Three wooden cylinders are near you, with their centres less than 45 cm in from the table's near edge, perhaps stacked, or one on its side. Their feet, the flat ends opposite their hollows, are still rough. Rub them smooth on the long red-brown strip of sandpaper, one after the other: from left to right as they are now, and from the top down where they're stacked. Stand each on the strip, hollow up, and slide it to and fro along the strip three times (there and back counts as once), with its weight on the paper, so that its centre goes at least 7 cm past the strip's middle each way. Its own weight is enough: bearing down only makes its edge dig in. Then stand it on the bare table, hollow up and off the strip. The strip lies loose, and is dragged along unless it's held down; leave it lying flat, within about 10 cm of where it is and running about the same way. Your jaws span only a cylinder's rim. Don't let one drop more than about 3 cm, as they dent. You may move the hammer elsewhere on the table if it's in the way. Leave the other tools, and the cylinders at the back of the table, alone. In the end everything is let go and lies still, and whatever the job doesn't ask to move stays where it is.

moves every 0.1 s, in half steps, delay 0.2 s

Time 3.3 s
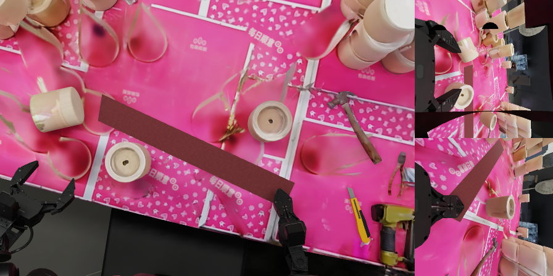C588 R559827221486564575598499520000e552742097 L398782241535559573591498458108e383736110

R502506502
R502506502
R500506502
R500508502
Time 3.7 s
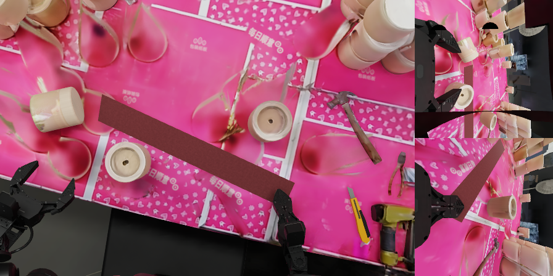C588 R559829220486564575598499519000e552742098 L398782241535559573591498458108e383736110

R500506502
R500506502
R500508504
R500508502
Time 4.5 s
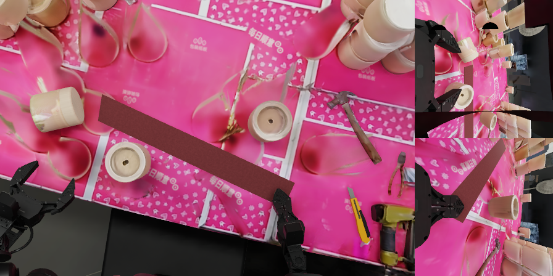C588 R559832220486564575598499520000e552744099 L398782241535559573591498458108e383736110

R500500500
R500500500500500500500
hold
hold
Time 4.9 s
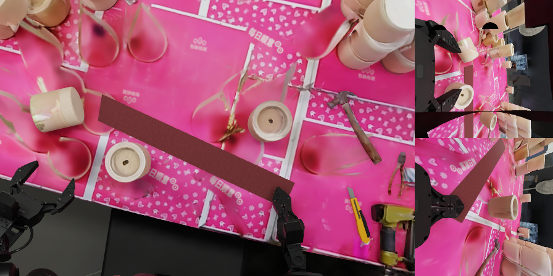C588 R559832221486564576598499520000e552744099 L398782241535559573591498458108e383736110

R500506500
R500508500
R500512498
R500514498
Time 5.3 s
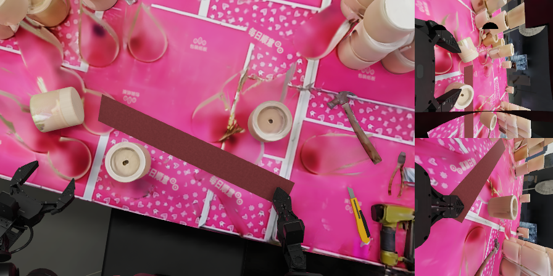C588 R559832222486563576598499520000e552744099 L398782241535559573591498458108e383736110

R500514496
R500514494
R500512492
R500512492
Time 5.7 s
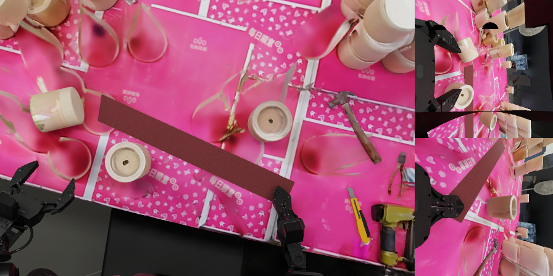C588 R559832222485562577598498520000e552745100 L398782241535559573591498458108e383736110

R500512492
R500512492
R500512492
R500512492
R500512492 L502504500500500498500e498502502
R500512492 L506512498496502492500e494504506
R500512492 L512526498492502484500e488510512
R500512492 L516538498490502476500e482516518
R500512492 L524548496486504470500e478520524
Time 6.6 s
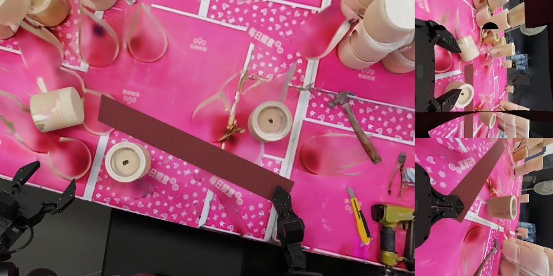C588 R559832222485562577598498520000e552745100 L399783241538559572590493458108e382737111

R500512492 L526552496482504464500e472524532
R500512492 L528554496480504458500e468524538
R500512492 L528556496478504456500e466526542
R500512492 L526554496478504454500e464526548
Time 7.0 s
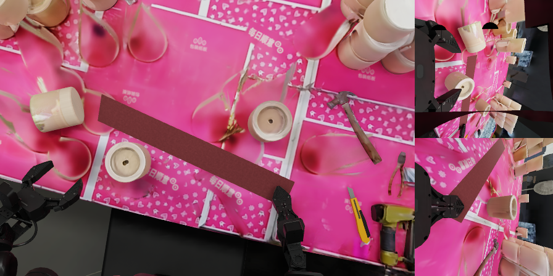C588 R559832222485562577598498520000e552745100 L404792240554555564584467457108e377740116

R500512492 L520548500476504452500e462524554
R500512492 L510544504474500452500e462524558
R500512492 L500536512474498452500e463520562
R500512492 L488530516476496452500e463516564
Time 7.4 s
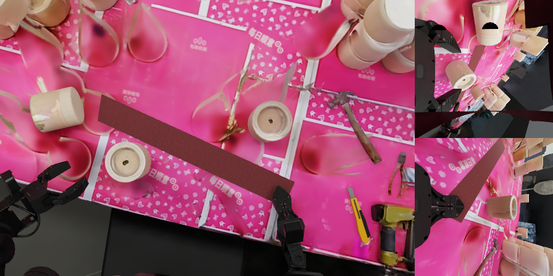C588 R559832222485562577598498520000e552745100 L410801239573542554565433464108e369745126

R500512492 L472526524476492456500e465512566
R500512492 L458522530476488458500e467508564
R500512492 L444514538480486462500e467502566
R500512492 L428512543482482468500e469498564
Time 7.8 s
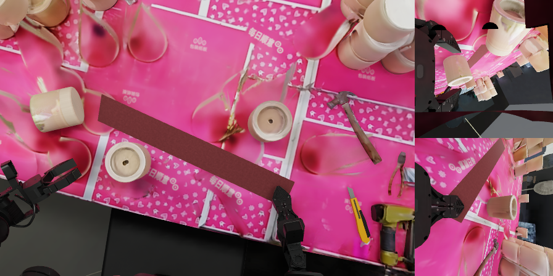C588 R559832222485562577598498520000e552745100 L406806243582523552538410480108e362748140

R500512492 L416508549484480472500e471496562
R500512492 L406502551486478474500e474492560
R500512492 L398494551490476478500e476490556
R500512492 L396490547494476484500e478488550
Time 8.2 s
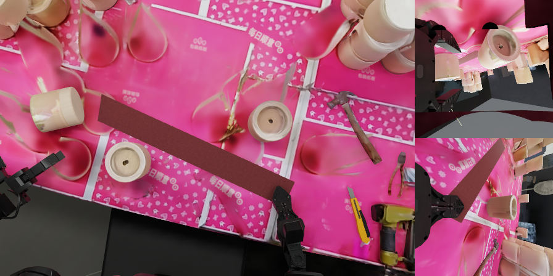C588 R559832222485562577598498520000e552745100 L391806253579509561516401495108e355747152

R500512492 L398488545496478488500e482486546
R500512492 L404484539498478490500e484486540
R500512492 L414482533498480492500e486486532
R500512492 L430486523500484496500e490490526
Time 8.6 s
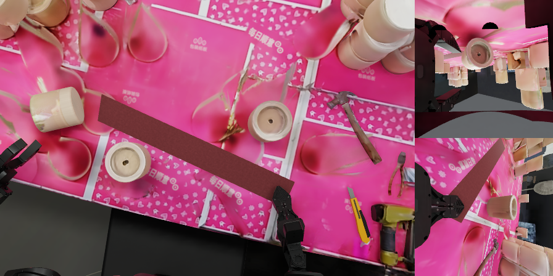C588 R559832222485562577598498520000e552745100 L370802263568502573503400500108e351745162

R500512492 L448486518502488498500e494492520
R500512492 L470494510500494498500e496496512
R500512492 L488498504e500500506
R500512492
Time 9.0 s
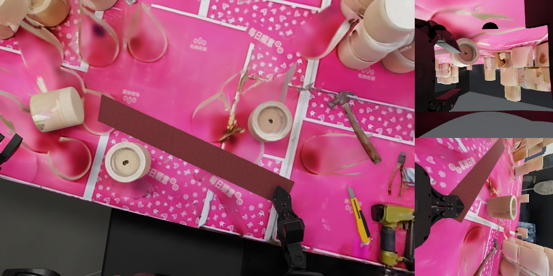C588 R559832222485562577598498520000e552745100 L356799268560500580500400500108e349743167

R500512492
R500512492
R500512492
R500512492
R500512492
R500512492
R500512492
R500512492 L512516508500500500460
R500512492 L524530516500500500460
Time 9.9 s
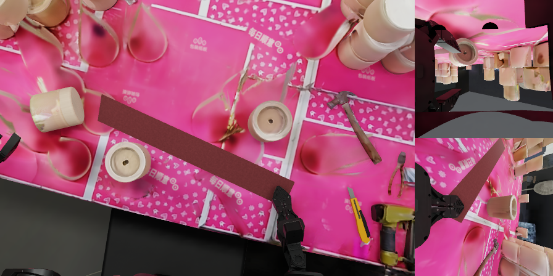C588 R559832222485562577598498520000e552745100 L356799268560500580499400500108e349743168

R500512492 L532538520500498500460
R500512492 L532538522500498500460
R500512492 L530526524500500500475
R500512492 L526514528500500500486
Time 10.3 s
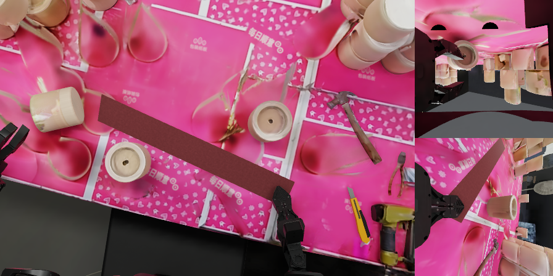C588 R559832222485562577598498520000e552745100 L360804271559500581500400500069e352747170

R500512492 L514506518500500500494
R500512492 L514504514
R500512492 L514502518
R500512492 L516500516
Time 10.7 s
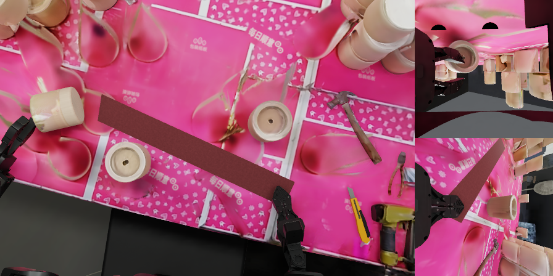C588 R559832222485562577598498520000e552745100 L364807276559500581500400500050e355750173

R500512492 L514500514
R500512492 L512502512
R500512492 L510500512
R500512492 L506500506
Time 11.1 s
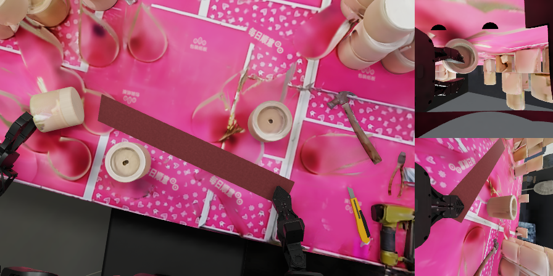C588 R559832222485562577598498520000e552745100 L367807279559500581500400500050e356751174

R500512492 L506500504
R500512492 L508502506
R500512492 L508502510
R500512492 L508500510
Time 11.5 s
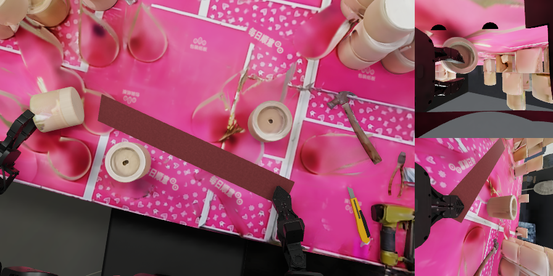C588 R559832222485562577598498520000e552745100 L368807281559500581500400500050e356751175

R500512492 L506502504500500500460
R500512492 L506502500500502500460
R500512492 L506500500500502500460
R500512492 L504498500500500500477
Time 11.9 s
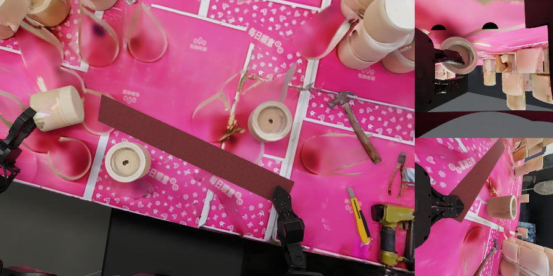C588 R559832222485562577598498520000e552745100 L368807282558500581500400500032e357752176

R500512492 L504500500500500500482
R500512492 L504500500500502500482
R500512492 L504500500500502500482
R500512492 L504500500
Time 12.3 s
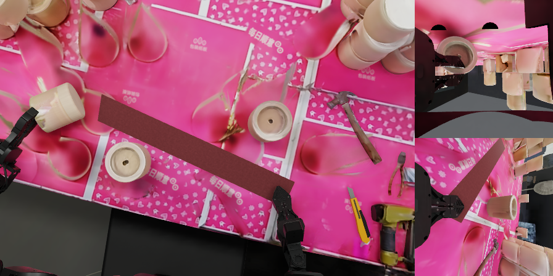C588 R559832222485562577598498520000e552745100 L368807282559500581500400500019e356752175

R500512492
R500512492
R500512492
R500512492
R500512492
R500512492
R500512492
R500512492 L508494504498500506490
R500512492 L512488506494502512490
R500512492 L518480510492504520490
R500512492 L524474512490504526490
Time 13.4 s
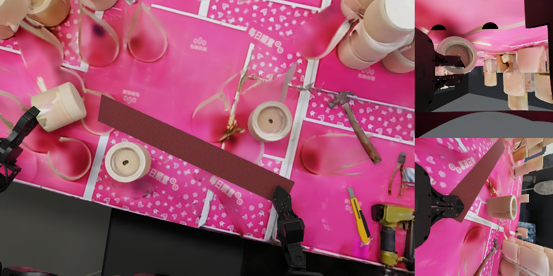C588 R559832222485562577598498520000e552745100 L371806283559504580504400502019e355750173

R500512492 L530472514490504530490
R500512492 L530472514490506530490
R500512492 L532474514490506530490
R500512492 L532474516492506528490
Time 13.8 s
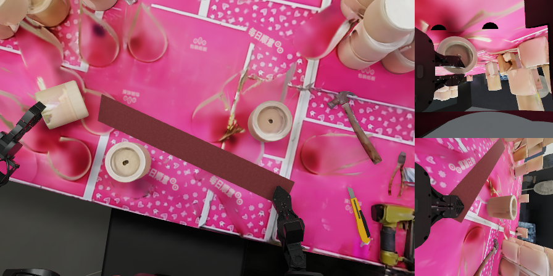C588 R559832222485562577598498520000e552745100 L377802286559523577525404510019e351745166

R500512492 L534476516492506528490
R500512492 L536476518492504528490
R500512492 L536478518494504528490
R500512492 L538478518494506528490
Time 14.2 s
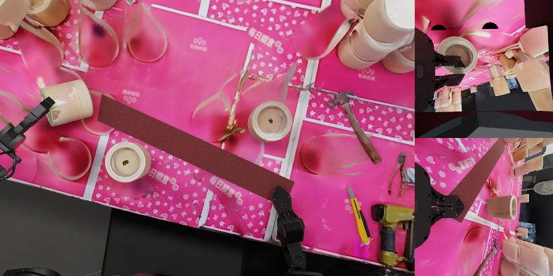C588 R559832222485562577598498520000e552745100 L385799289555542572546413516019e348741164

R500512492 L540480518494506530490
R500512492 L540482518494504530490
R500512492 L540486518496504528490
R500512492 L542488520496506528490
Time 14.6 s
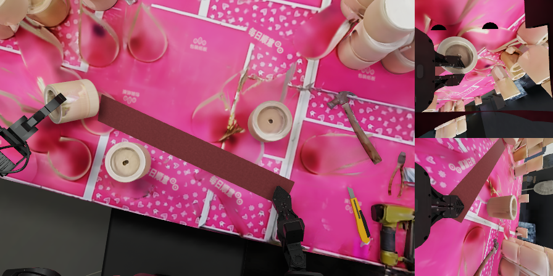C588 R559832222485562577598498520000e552745100 L393798291547559566565426520019e347739167

R500512492 L542490520494506528490
R500512492 L542494518496506528490
R500512492 L542498516496504528490
R500512492 L544500516496504528490
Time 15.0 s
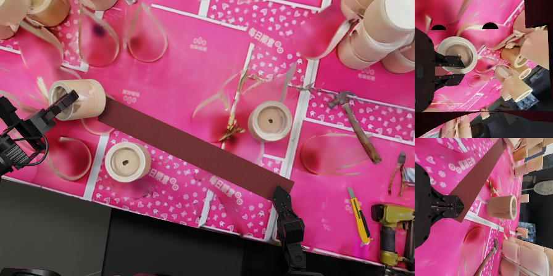C588 R559832222485562577598498520000e552745100 L401798293537570561578441520019e346737174

R500512492 L544502516496506528490
R500512492 L542504514496506528490
R500512492 L540508514496504528490
R500512492 L542510514496504528490
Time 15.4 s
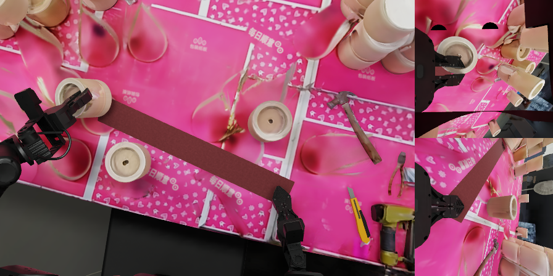C588 R559832222485562577598498520000e552745100 L410800294523579557590461519019e348739184

R500512492 L538510512498504526490
R500512492 L532510512498504522490
R500512492 L524506512498502516490
R500512492 L518504510500500514490
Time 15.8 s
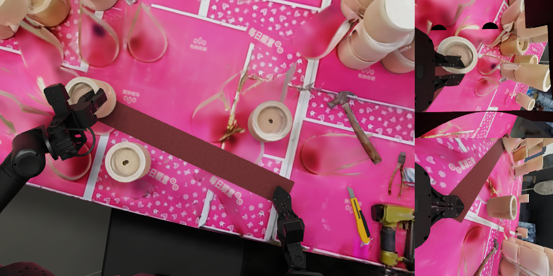C588 R559832222485562577598498520000e552745100 L417804295507584553597482516019e356745193

R500512492 L514502510500500512490
R500512492 L510502510500500508490
R500512492 L508500510500500506490
R500512492 L504498508
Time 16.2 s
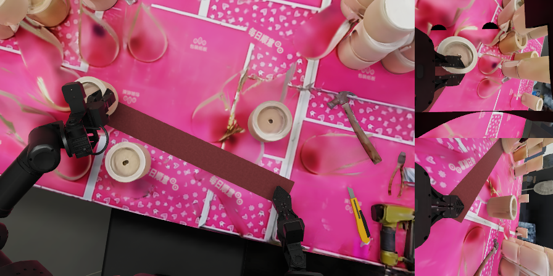C588 R559832222485562577598498520000e552745100 L421806295499586552599493514019e361749198

R500512492 L502500508502498504490
R500512492 L504502508500498506490
R500512492 L504504506500498506490
R500512492 L502504506
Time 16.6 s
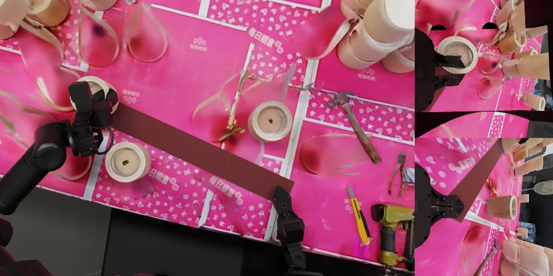C588 R559832222485562577598498520000e552745100 L423807296495586551599497513019e364750200

R500512492 L500502504
R500512492 L498502504
R500512492 L498502504
R500512492
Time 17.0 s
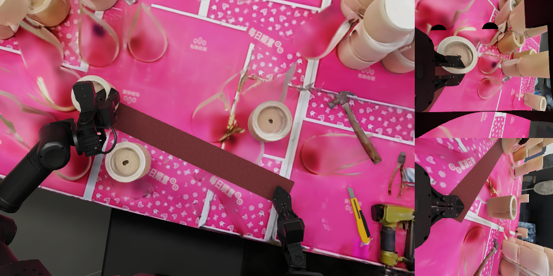C588 R559832222485562577598498520000e552745100 L424807296493585552599500513019e365751201

R500512492
R500512492
R500512492
R500512492
R500512492 L498502502500500500531
R500512492 L498502502500500500531
R500512492 L500502500500500500527
R500512492 L498500500500500500512
R500512492
R500512492
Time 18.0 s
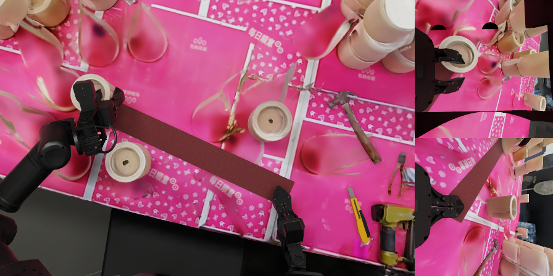C588 R559832222485562577598498520000e552745100 L424807296494585552599499513047e365751201

R500512492
R500512492
R500512492 L498488500
R500512492 L500476500
R500512492 L500458502
R500512492 L500444504
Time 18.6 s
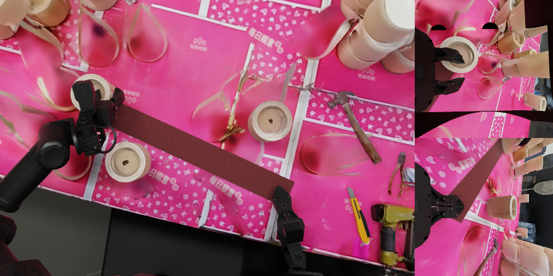C588 R559832222485562577598498520000e552745100 L423806296494586551599499513048e365751202

R500512492 L476430500
R500512492 L454424494
R500512492 L464452500e464460500
R500512492 L490486502e486480504
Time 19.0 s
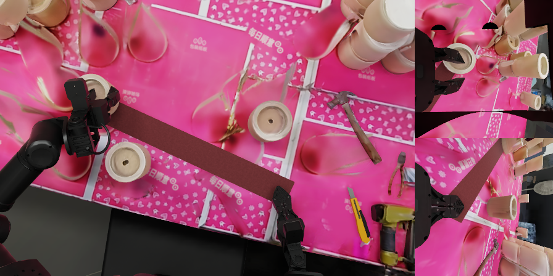C588 R559832222485562577598498520000e552745100 L421795295494586551599499513048e362747203

R500512492 L504502498
R500512492
R500512492
R500512492
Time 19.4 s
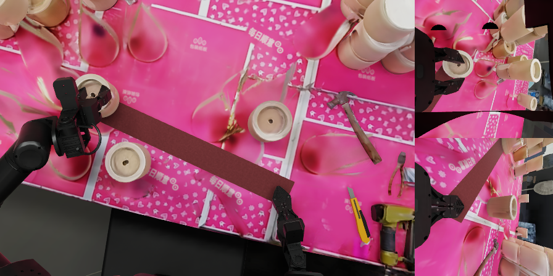C588 R559832222485562577598498520000e552745100 L418791295493585552599500513048e356740202

R500512492
R500512492
R500512492
R500512492 L482512492490504502500e486476504
R500512492 L436534477472510500500e454424508
R500512492 L378534467462504498500e432384499
R500512492 L376514473470494500500e446400490
R500512492 L434502491488494502500e478454492
R500512492 L486502496
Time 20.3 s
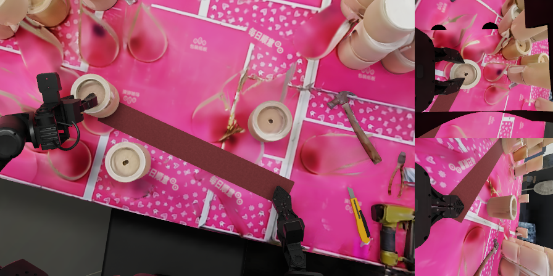C588 R559832222485562577598498520000e552745100 L404796289498594534600499509048e350729203

R500512492
R500512492
R500512492
R500512492
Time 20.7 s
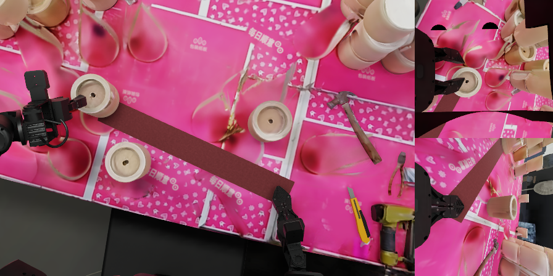C588 R559832222485562577598498520000e552745100 L399796288497595531599500511048e348724202

R500512492
R500512492
R500512492
R500512492 L498504502
R500512492 L498508506
R500512492 L498510508
R500512492 L500510508
R500512492 L498508508
R500512492 L500504506
R500512492 L500504506
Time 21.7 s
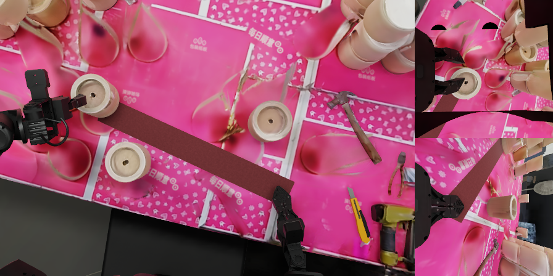C588 R559832222485562577598498520000e552745100 L398799289497595530599500511048e348725203

R500512492 L500506508
R500512492 L498508508
R500512492 L498508508
R500512492 L498508508
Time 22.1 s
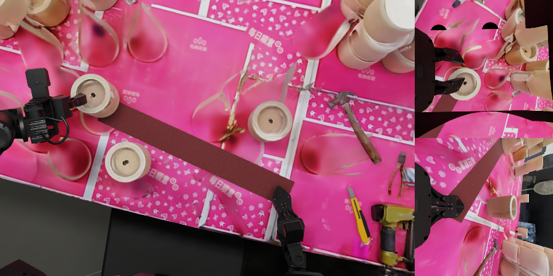C588 R559832222485562577598498520000e552745100 L398800291497595530599500511048e349726204

R500512492 L500506506
R500512492 L500506506
R500512492 L500506508
R500512492 L500508508
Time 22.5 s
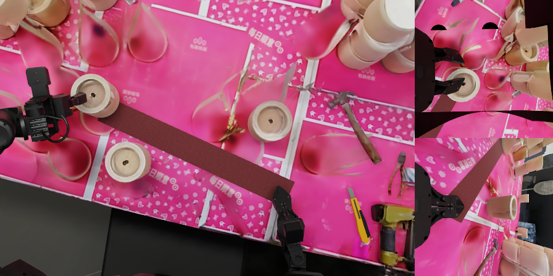C588 R559832222485562577598498520000e552745100 L398802291497595530599500511048e350727204

R500512492 L500508510
R500512492 L500508508
R500512492 L500504506
R500512492 L500506504
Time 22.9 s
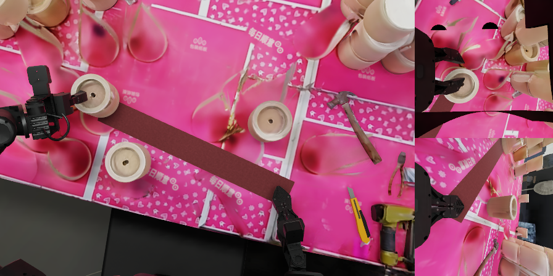C588 R559832222485562577598498520000e552745100 L397804293497595530599500511048e350728205

R500512492 L500508502
R500512492 L500512500
R500512492 L500510500
R500512492 L502510500
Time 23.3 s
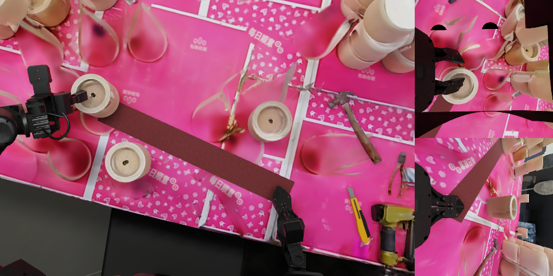C588 R559832222485562577598498520000e552745100 L397805293497595531599500511048e351728205

R500512492 L502510502
R500512492 L502512500
R500512492 L500510500
R500512492 L500508500
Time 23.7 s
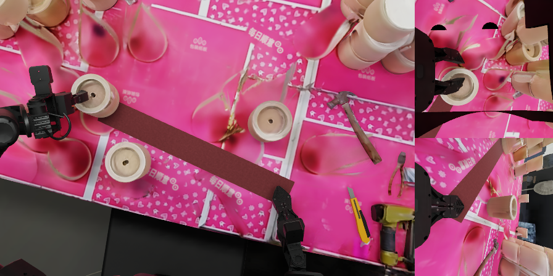C588 R559832222485562577598498520000e552745100 L397806293497595531599500511048e351729205

R500512492 L500508502
R500512492 L502510500
R500512492 L502510500
R500512492 L502510500
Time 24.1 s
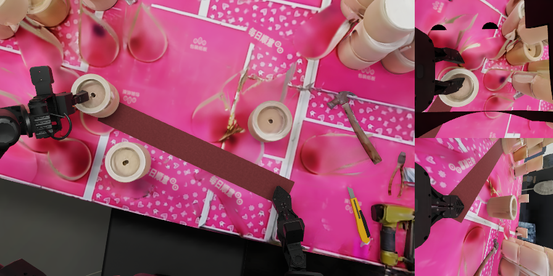C588 R559832222485562577598498520000e552745100 L397808293497595531599500511048e351730205

R500512492 L500510500
R500512492 L500500500
R500512492 L500500500
R500512492
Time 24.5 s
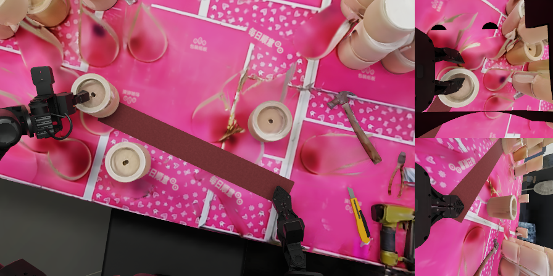C588 R559832223485562577598498520000e552745100 L397809294497595531599500511049e352730205

R500512492
R500512492 L500498500
R500512492 L500494500
R500512492 L500494500
R500512492 L500494502
R500512492 L500494504
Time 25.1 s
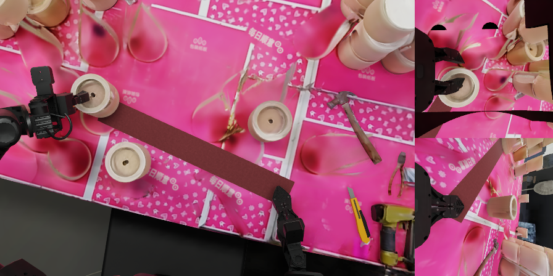C588 R559832223485562577598498520000e552745100 L397809293497595530599500511049e352730205

R500512492 L500496504
R500512492 L500496504
R500512492
R500512492
R500512492
R500512492
R500512492 L502500500502500500460
R500512492 L502500500502500500460
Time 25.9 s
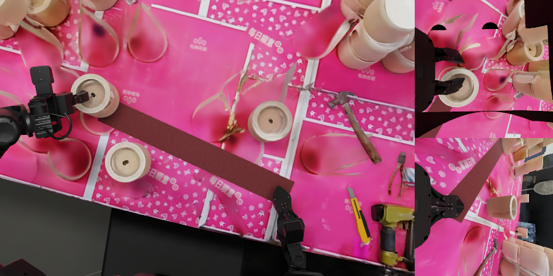C588 R559832223485562577598498520000e552745100 L397808294497595530599500511049e352730205

R500512492 L500500498500500500460
R500512492 L498500500500500500479
R500512492 L498500500500500500483
R500512492 L498500498500500500483
